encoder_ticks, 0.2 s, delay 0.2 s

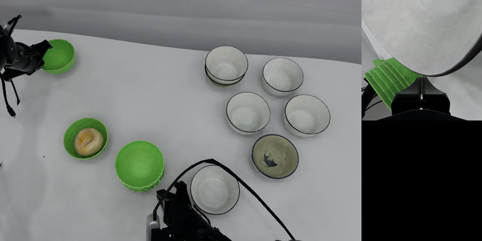R joints 49 133 -43 6 -50 -60, 278 46 47, 56 60 -58, -71 -2 -70, 0. L joints 13 152 -125 5 40 -38, 594 445 60, 44 15 -89, -69 69 -22, 3. Camera 163 -7 751, 40 4 -91, 11 -99 0
2606,3558,1555,2119,1483,1364,0,2193,3783,627,2106,2504,1620,3

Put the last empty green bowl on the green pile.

2606,3558,1555,2119,1483,1364,0,2144,3671,751,2129,2515,1579,0
